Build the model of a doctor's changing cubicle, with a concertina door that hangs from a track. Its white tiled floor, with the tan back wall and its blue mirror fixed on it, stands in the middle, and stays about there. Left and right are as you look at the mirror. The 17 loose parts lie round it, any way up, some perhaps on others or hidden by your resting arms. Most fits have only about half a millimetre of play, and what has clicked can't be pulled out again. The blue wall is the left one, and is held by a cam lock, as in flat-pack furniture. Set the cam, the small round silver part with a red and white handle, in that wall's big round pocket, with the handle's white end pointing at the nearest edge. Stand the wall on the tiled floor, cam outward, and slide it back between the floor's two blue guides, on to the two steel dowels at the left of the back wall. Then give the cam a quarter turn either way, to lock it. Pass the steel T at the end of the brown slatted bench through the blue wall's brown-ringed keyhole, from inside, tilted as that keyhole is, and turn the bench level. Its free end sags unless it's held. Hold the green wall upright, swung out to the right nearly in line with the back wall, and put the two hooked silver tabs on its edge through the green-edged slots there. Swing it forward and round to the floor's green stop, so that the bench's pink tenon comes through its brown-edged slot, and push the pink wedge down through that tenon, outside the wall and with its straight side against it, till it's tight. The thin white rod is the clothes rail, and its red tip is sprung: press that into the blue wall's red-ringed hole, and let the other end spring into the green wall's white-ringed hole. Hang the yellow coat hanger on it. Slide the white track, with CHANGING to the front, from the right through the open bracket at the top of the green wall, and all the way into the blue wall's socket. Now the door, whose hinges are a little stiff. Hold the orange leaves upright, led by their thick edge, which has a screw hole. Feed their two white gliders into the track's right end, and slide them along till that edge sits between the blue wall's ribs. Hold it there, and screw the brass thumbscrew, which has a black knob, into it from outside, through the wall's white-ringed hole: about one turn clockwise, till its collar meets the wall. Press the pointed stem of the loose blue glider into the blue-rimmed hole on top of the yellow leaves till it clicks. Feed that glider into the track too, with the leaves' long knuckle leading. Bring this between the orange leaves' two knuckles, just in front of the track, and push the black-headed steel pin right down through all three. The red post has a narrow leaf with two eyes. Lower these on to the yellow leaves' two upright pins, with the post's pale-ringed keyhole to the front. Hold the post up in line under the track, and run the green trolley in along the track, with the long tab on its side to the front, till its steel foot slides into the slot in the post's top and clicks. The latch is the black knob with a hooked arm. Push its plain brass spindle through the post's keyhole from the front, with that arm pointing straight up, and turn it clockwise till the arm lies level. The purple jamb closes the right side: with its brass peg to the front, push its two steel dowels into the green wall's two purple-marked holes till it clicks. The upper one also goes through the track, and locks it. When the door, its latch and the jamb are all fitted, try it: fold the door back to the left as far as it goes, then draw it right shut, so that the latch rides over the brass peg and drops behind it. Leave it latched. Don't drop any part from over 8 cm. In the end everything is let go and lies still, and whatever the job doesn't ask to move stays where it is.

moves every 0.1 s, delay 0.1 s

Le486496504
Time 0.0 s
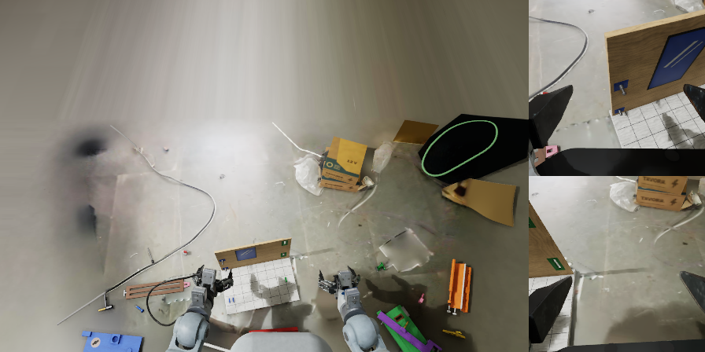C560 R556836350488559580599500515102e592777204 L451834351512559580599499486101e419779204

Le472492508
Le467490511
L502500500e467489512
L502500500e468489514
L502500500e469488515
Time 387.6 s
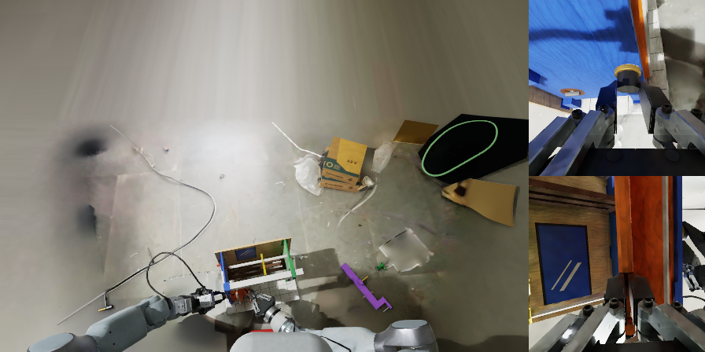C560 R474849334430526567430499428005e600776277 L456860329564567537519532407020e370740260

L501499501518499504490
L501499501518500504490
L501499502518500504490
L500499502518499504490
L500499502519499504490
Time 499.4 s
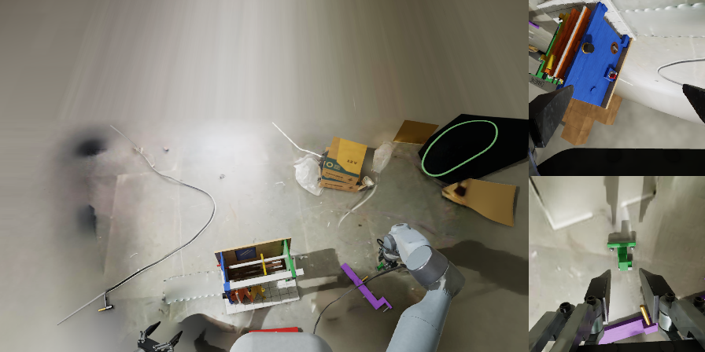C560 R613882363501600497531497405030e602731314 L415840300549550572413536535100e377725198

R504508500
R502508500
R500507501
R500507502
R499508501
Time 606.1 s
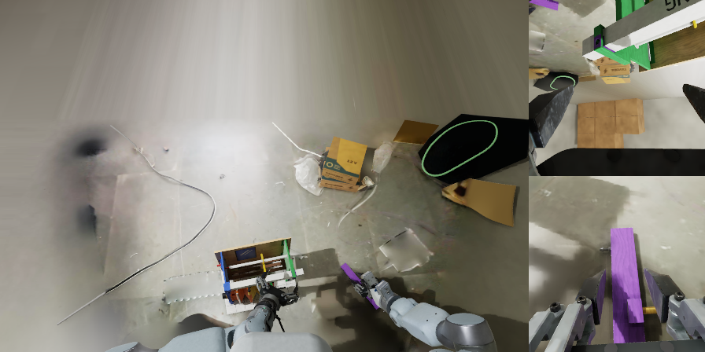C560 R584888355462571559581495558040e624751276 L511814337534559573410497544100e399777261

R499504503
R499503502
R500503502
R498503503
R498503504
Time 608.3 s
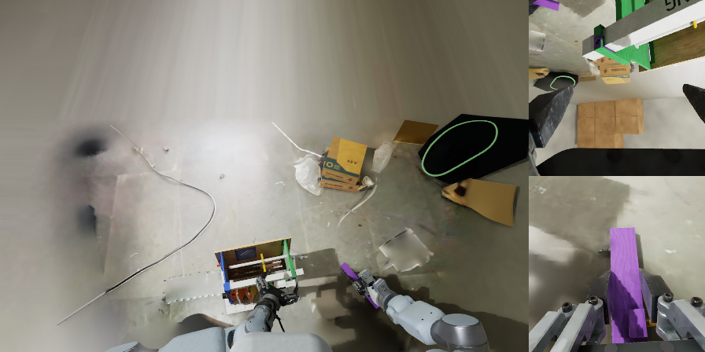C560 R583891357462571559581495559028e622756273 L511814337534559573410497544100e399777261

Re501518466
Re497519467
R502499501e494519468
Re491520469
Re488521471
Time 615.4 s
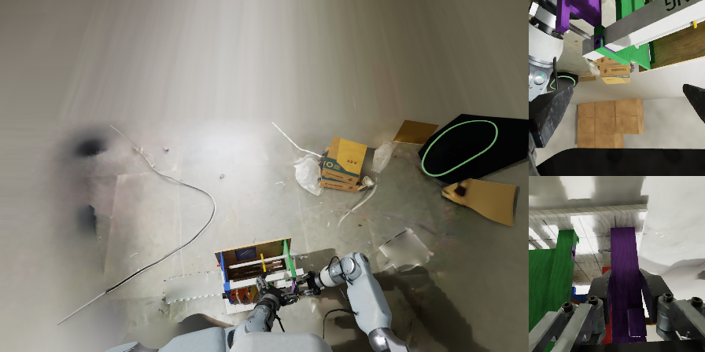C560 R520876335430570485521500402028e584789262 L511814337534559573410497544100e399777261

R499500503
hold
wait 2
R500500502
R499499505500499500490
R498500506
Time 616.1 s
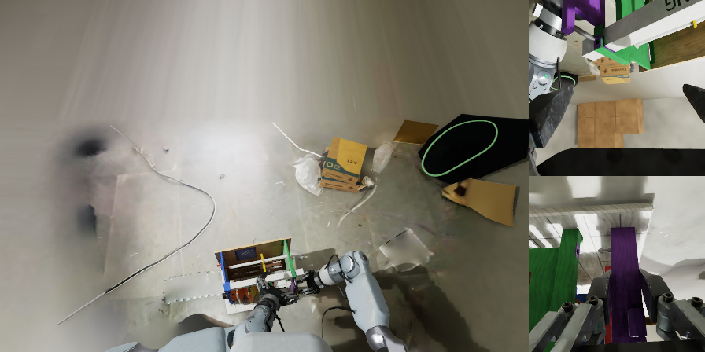C560 R519876337430570485521500402028e582789264 L511814337534559573410497544100e399777261

R498500506
R498500505
R498500505
R497500506
R497500505
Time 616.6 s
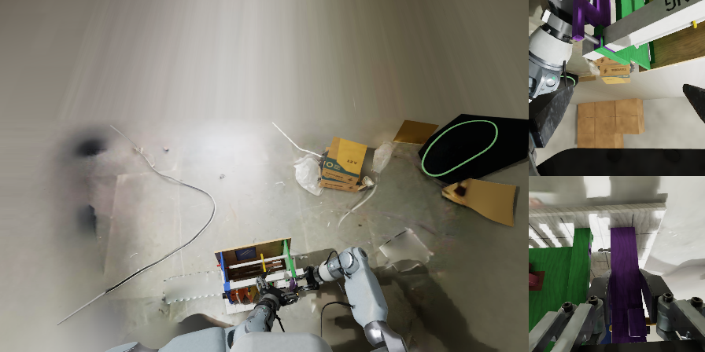C560 R519876340430570485521500402028e581789267 L511814337534559573410497544100e399777261

R498500503
hold
hold
hold
R498500502
R498499504
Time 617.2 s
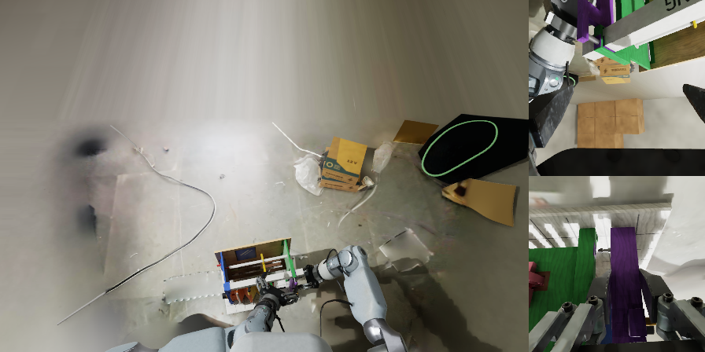C560 R518876341430570485521500402028e580788269 L511814337534559573410497544100e399777261

R498499505
R499500505
R498500505
R498500505
R499500503
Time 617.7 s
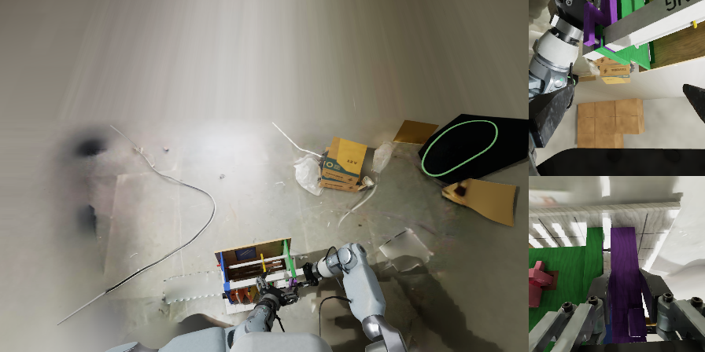C560 R518876343430570485521500402028e579788271 L511814337534559573410497544100e399777261

hold
hold
hold
R500500500500501500514
R500500499
hold
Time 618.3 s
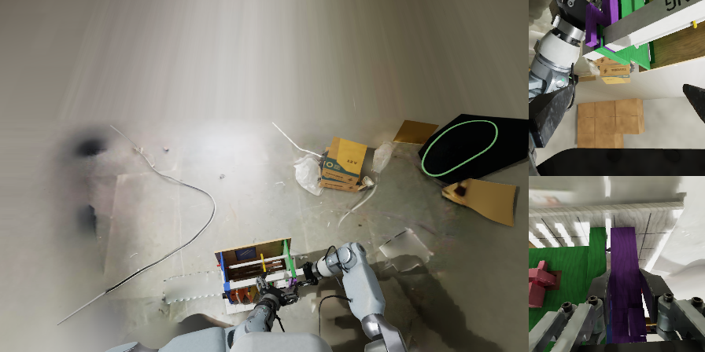C560 R518876343430570485521499402035e579788272 L511814337534559573410497544100e399777261

R500499502500500500495
R504493504500500500492
R509488505500500500494
R516484505500501500536
R520482506500501500537
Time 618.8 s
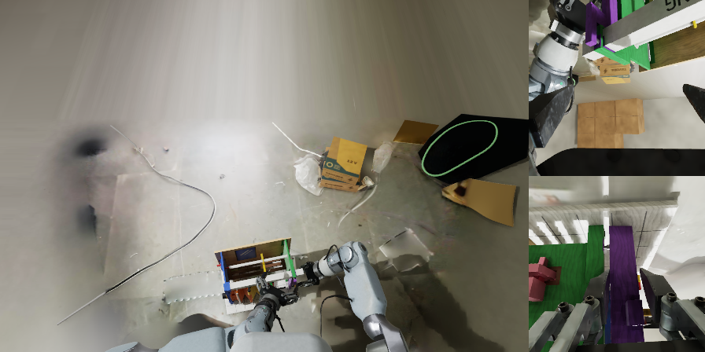C560 R521873344430570484521499402041e581788271 L511814337534559573410497544100e399777261

R513475506500503503527
R505469506499504507509
R501466505498505508500
R502466505498506508500
R500471504498505507500
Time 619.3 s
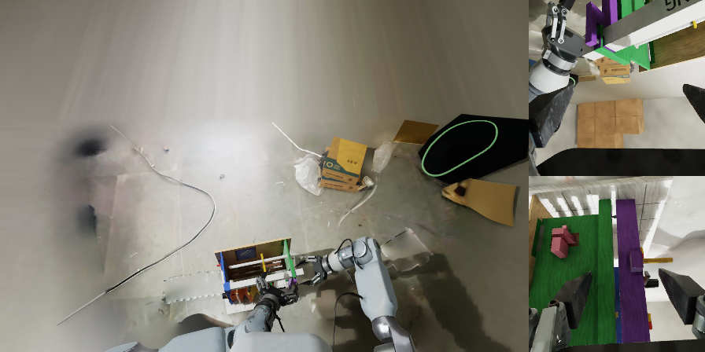C560 R523857347422562488515500401068e585787269 L511814337534559573410497544100e399777261

R498476503498504506500e502501493
R493490501499503503500
R492502498
R491507497
R492507497e488504499
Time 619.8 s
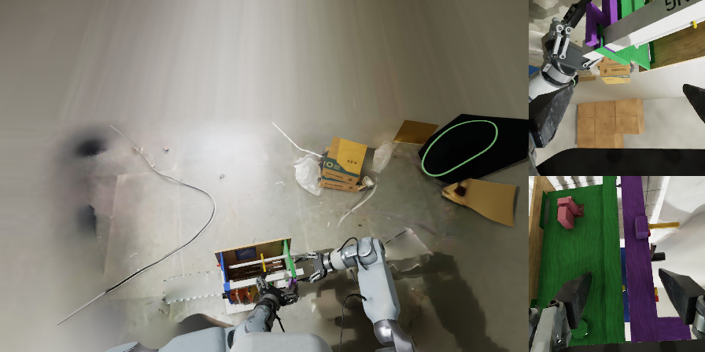C560 R520852348419557491510499401068e584788267 L511814337534559573410497544100e399777261

R494506497e488504499
R497503498
R498504498
R497505498
R495505497
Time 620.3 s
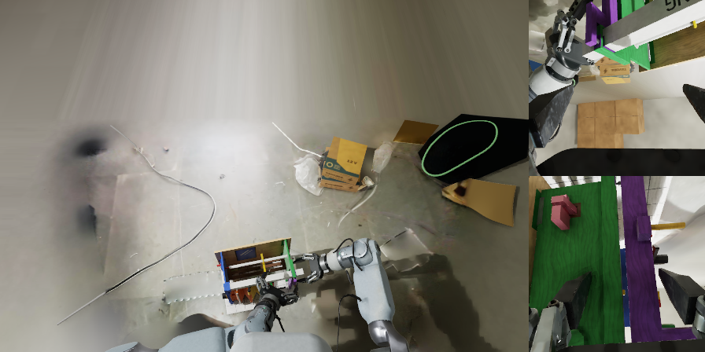C560 R518854348419557491510499401068e581789267 L511814337534559573410497544100e399777261

R497504497500500500466
R499503498500500500466
R500502498499499500475
R499501498499500501489
R499501498500500500489
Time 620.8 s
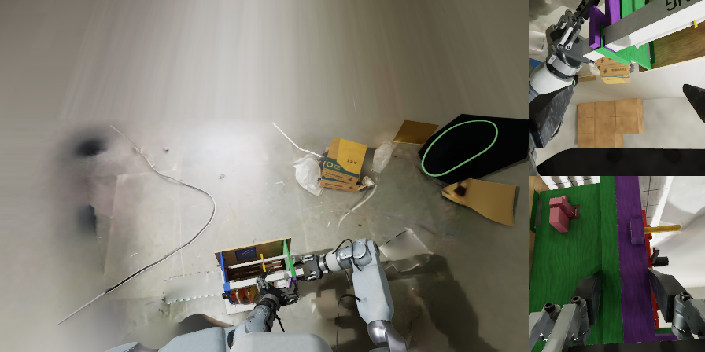C560 R517855347419557490511499401046e581789267 L511814337534559573410497544100e399777261

R499501498500500500489
R499501498
R499501498
R499501498
R499501498
R499501498
R499501498
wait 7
R500500499500500500514
R502499500500500500509
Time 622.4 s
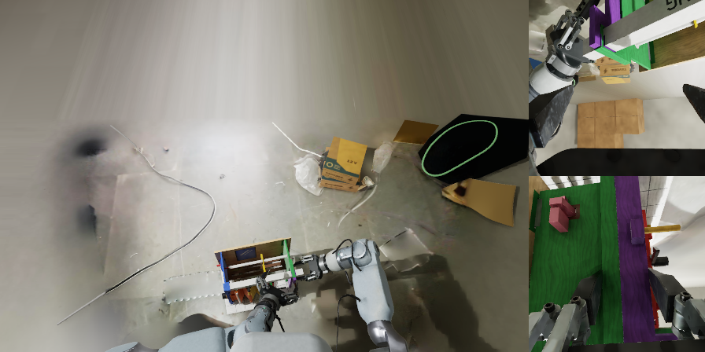C560 R517855347419557491511499401047e581789266 L511814337534559573410497544100e399777261

R501499500500500500514
R501499501500500500508
R501499501500501500506
hold
hold
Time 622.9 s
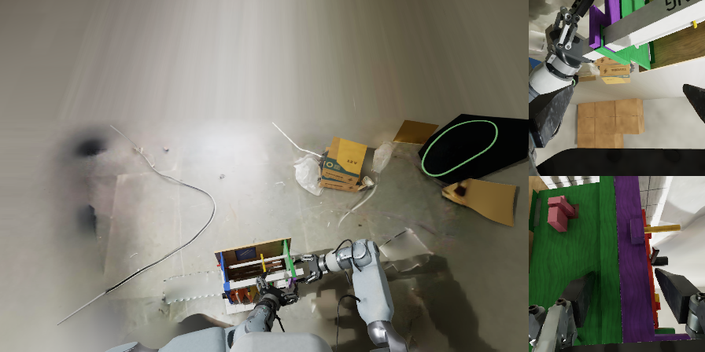C560 R517855347419557491510499401061e581789266 L511814337534559573410497544100e398776260

R502499501
R502499501
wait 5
R507495501 L486502496499498498500
R514490502 L472505492497495495500
R519487503 L465506489496493494500
R512491502 L478502492498496496500
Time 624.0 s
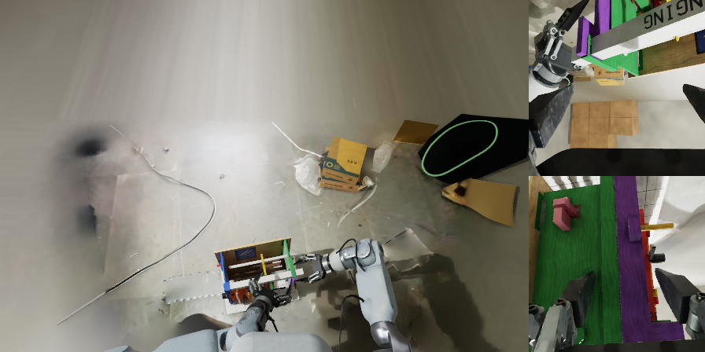C560 R522851348418557492509499400061e583788265 L501816335532560574407503538100e391771257

R506499497504497497472 L479502492498496496500
R501504492507495495472 L472503491497494494500
R503506490509494494480 L465505489496493495500
R501503492506496496495 L478502492498496497500
R501503492506496496500 L480502492498496496500
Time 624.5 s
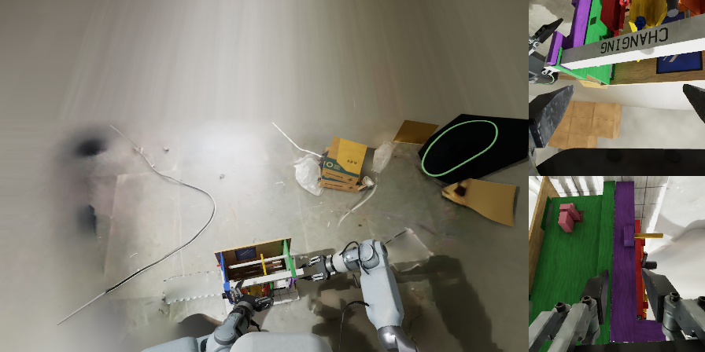C560 R525852345423563493515507401035e588788261 L488818331529561574405511529100e380760249

R502506490509495494500 L473503490497494494500
R502507487510494493500 L465505489496493495500
R499504490506496496500 L479502493498496497500
R500504490507495496500 L480502493498496497500
R503506488511493493500 L474503489497495495500
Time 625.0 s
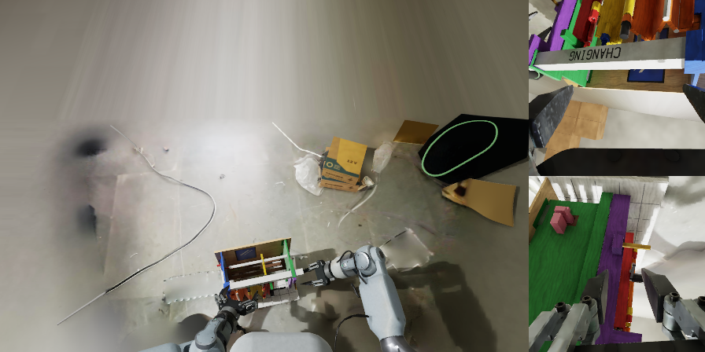C560 R526855342430571497523519405035e591788254 L476820328528562573404520519100e372748245

R502506486510494494500 L473504490497495497500
R501505484510493493500 L475505489497495496500
R504506482513492491500e522490479 L473506488497494495500
R500502486509494495500e521490487 L479505491497496498500
R499503485507493494500 L479506491497496497500
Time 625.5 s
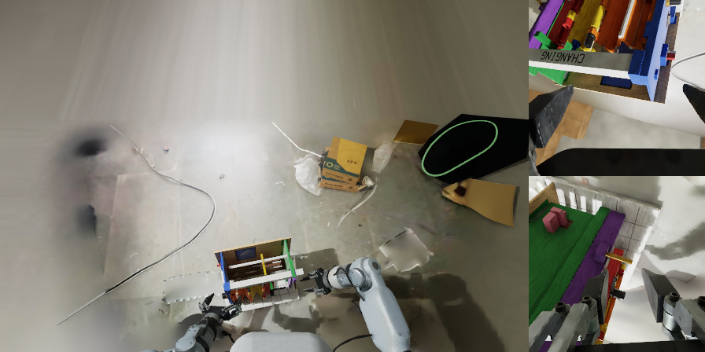C560 R528857335440580504537532413035e597785245 L461823323524565572404527508100e366733243

R500504486510492492500 L473507489497494495500
R498502486509493494500 L474509489497495497500
R497501486508493495500e512492490 L475509488496495497500
R497501488509492493500e513492492 L472510486496494496500
R496501488508493493500 L471510486496495497500
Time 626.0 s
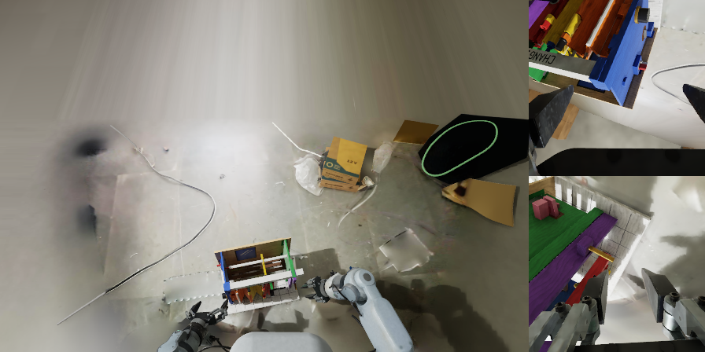C560 R529859330451586511551539424035e602782239 L449826318523567571406535497100e364721244

R492499489509492494500 L472512485496494496500
R493499490511491493500 L470512485497493496500
R492499491508493495500 L475511486497495497500
R490498491508493494500 L475511486497495497500
R490498494510491492500 L472512485497494495500
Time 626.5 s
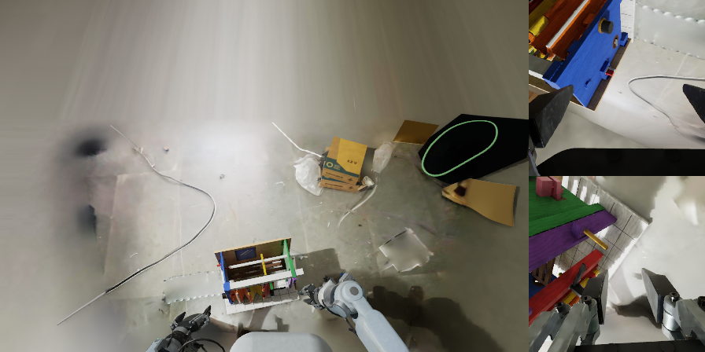C560 R527859327460590520565543437035e605780235 L436830312520569569410542485100e363710245

R488497493508492495500 L476511486497495497500
R488498495508493495500 L475511486498495498500
R489498497510492493500 L475512484498494495500
R486497495508493495500 L474513484498494497500
R485497496508493495500 L474512484498494497500
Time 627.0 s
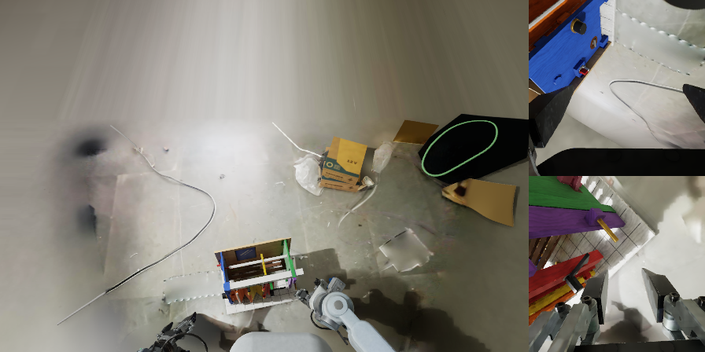C560 R522857326468590529578543454035e605780234 L422836305518571568416547474100e363705247

R486498498509493493500 L474513482498493496500
R485497497508493494500 L473513483499494497500
R483496499510492493500 L485508490499497499500
R482496501513490491500 L494503497
R478497498513489490500
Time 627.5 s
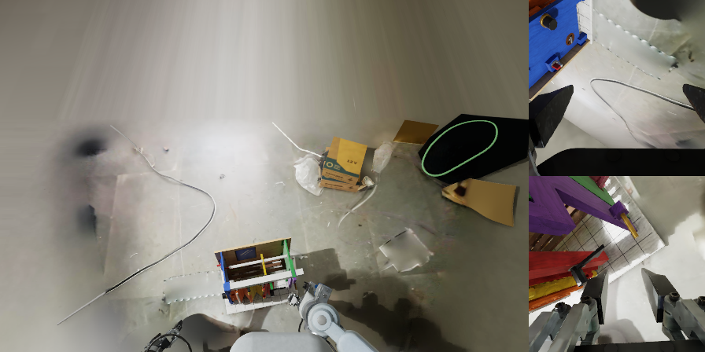C560 R517856327477588542589537472035e602782235 L414840300516571568420550466100e363704247

R480497498513489490500
R481497499512490490500
R482499499513490490500
R482499499513490490500
R483500496512489490500
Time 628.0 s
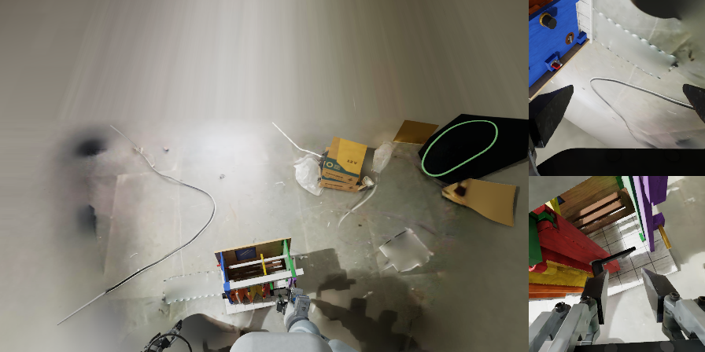C560 R509854328484579559597522496035e599784237 L414840300516571568420550466100e363704247

R484498497512490491500
R486499498510492492500
R488500498508493494500
R493500499505496497500
R495500499504497497500
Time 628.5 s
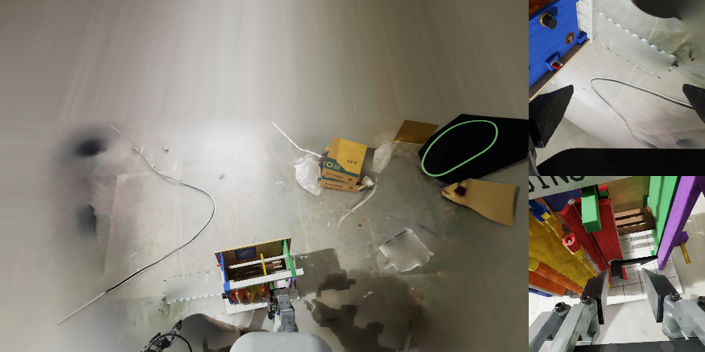C560 R503852328485570569599510511035e597786239 L414840300516571568420550466100e363704247

R493499501506496495500
R491499500507495495500
R491500499507495495500
R495500499504496496500
R497501499
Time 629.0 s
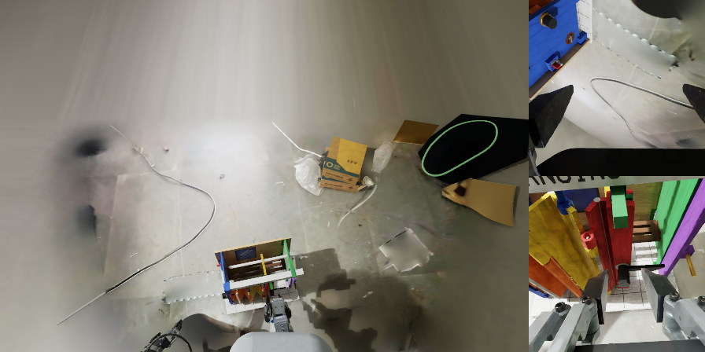C560 R500851328485564575598501519035e595786241 L414840300516571568420550466100e363704247

hold
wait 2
R499503506501500500495
R499506510501500499495
R499507511
R499503507
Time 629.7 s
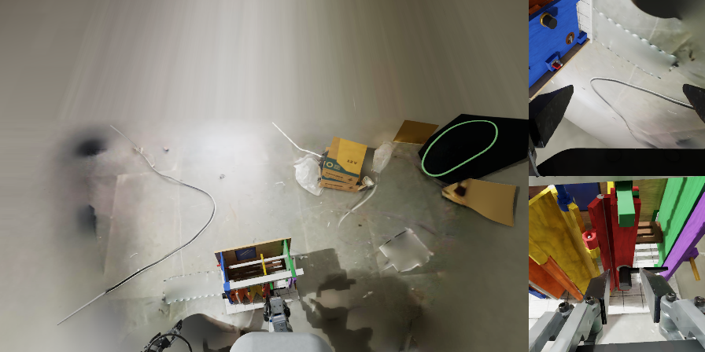C560 R500853330486564576598499519030e595787242 L414840300516571568420550466100e363704247

R500503506
R499504506
R499504508
R500504508
R500504508500501500500
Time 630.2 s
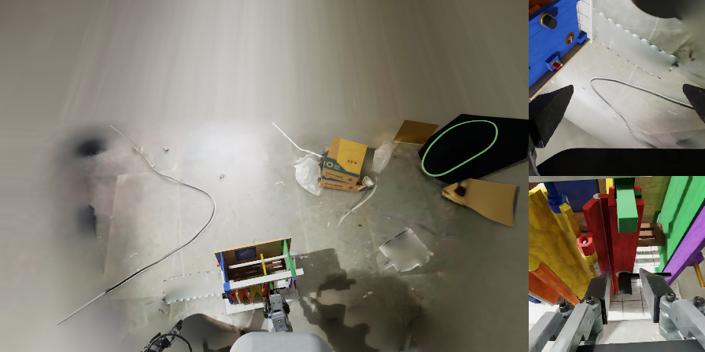C560 R499855333486564576598499519030e593787244 L414840300516571568420550466100e363704247

R500503505
R499500502
hold
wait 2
R499502504
R499504506500501500500
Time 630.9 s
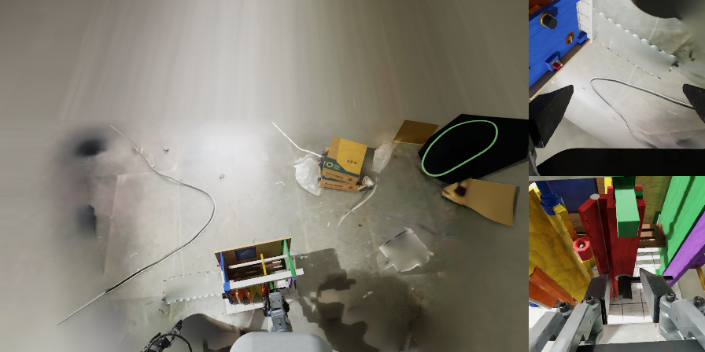C560 R499856334486564576598499519030e592788244 L414840300516571568420550466100e363704247

R499503505
R499503505
R499504506500501500500
R499504505
R499502502501501500470
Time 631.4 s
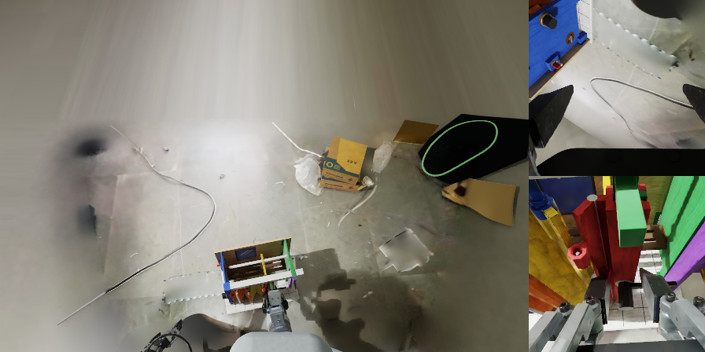C560 R499857337488564576598499517030e591789245 L414840300516571568420550466100e363704247

R500501501500500500470
R500500500500500500479
R500500500500500500479
R500501500500500500479
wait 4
R495500499
R490500497499499500490
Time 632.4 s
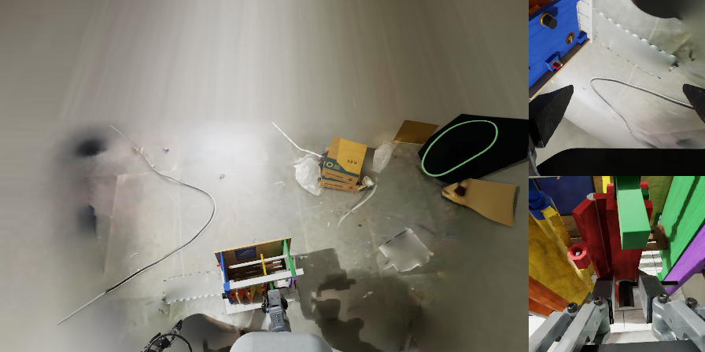C560 R498858337488564576599499516022e589789246 L414840300516571568420550466100e363704247

R492500497
R492500498
R490500497499499500490
R489500497
R490500497499498500490
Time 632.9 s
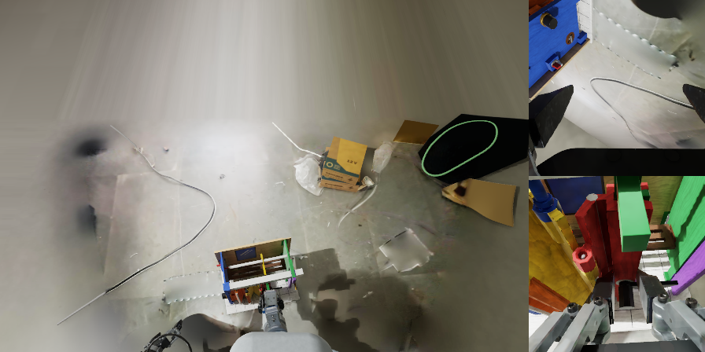C560 R495857336488564575599499517022e587790246 L414840300516571568420550466100e363704247

R490500497
R490500497
R491500497
R495500498
R497500498
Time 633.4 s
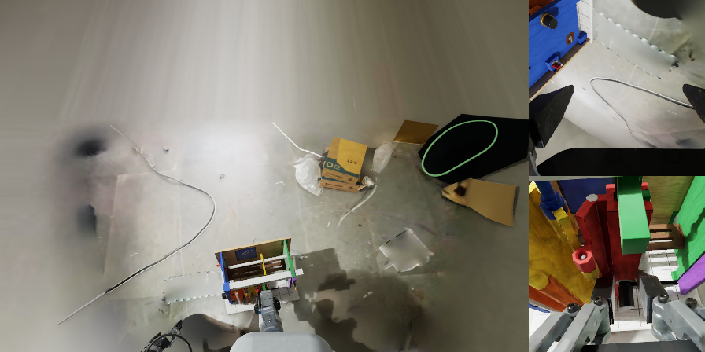C560 R492857336487565575598499518022e585791246 L414840300516571568420550466100e363704247

R498500498
R498500498
R498500499
R498500499
hold
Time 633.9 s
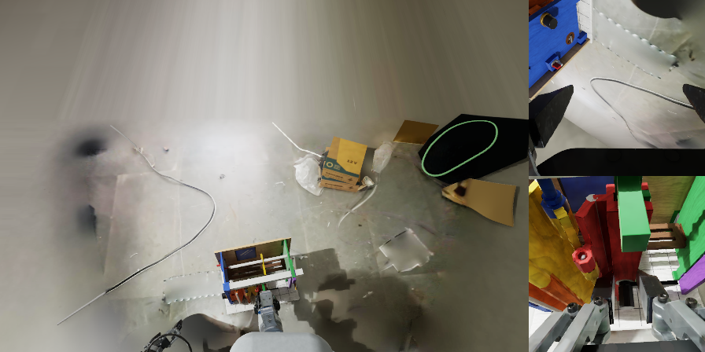C560 R492858336487565575598499518022e585791246 L414840300516571568420550466100e363704247

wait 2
R497500499
R494500499
R495500499
R496500498
R496500498
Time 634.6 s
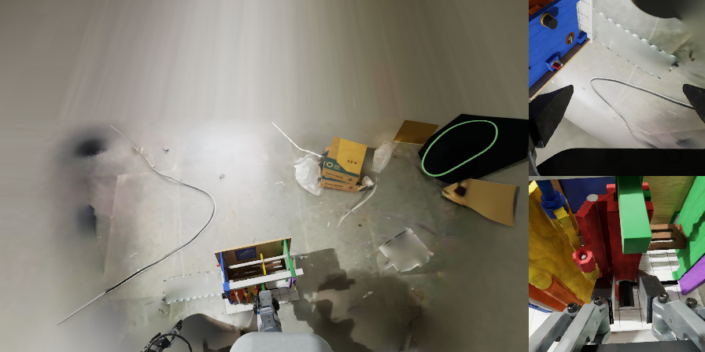C560 R491857336487565575598498518022e585791246 L414840300516571568420550466100e363704247

R496500498
R496500498
R496500498
R496500498
R496500498
R496500498
R496500498
R496500498
R496500498
R496500498
R504499500499498500490
R512498501
R519498504
R522498506
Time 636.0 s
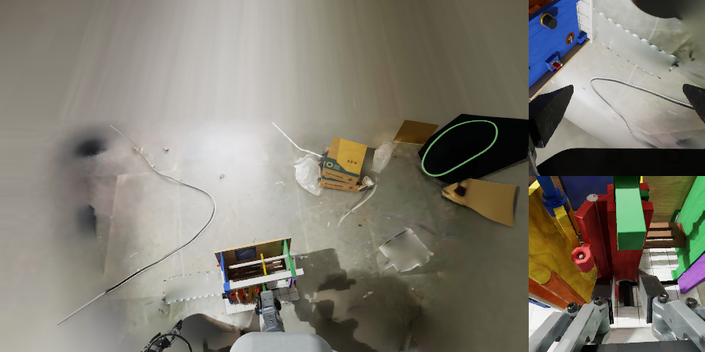C560 R494857335485566574598499521022e588789247 L414840300516571568420550466100e363704247

R523498508
R524498508
R523498508
R520498507
R516498506
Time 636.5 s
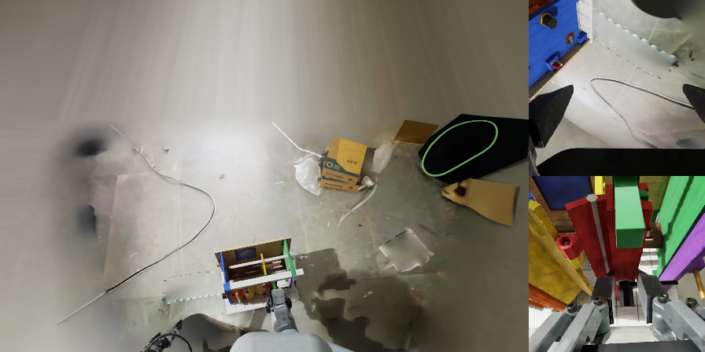C560 R503858337485566574598499521022e595786246 L414840300516571568420550466100e363704247

R511498505
R510498505
R511498505
R513498505
R512498505
